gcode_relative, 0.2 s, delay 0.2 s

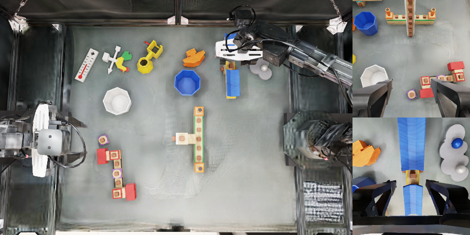R 251 -182 94, 1 1 -100, 0 -100 -1, 55. L -6 236 270, 0 -58 -81, -100 0 0, 55. Camera -8 10 864, 10 -1 -100, 1 -100 1

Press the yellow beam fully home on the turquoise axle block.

T1 G91 G1 X-0.2 Y-0.5 Z0.0 A0.0 B0.0 C0.0 S55.4
T2 G91 G1 X0.0 Y0.0 Z0.0 A0.0 B0.0 C0.0 S55.2
